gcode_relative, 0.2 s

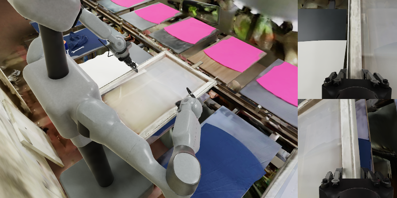R 496 -218 104, 41 49 -77, 0 -85 -53, 44. L 516 226 98, 43 -1 -90, 0 -100 1, 37. Camera -112 -634 997, 44 50 -75, 76 -66 1

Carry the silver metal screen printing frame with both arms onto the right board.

T1 G91 G1 X-2.0 Y-21.0 Z-34.7 A0.1 B0.0 C0.4 S0.0
T2 G91 G1 X-2.2 Y-20.9 Z-34.1 A0.1 B-0.1 C0.0 S0.0
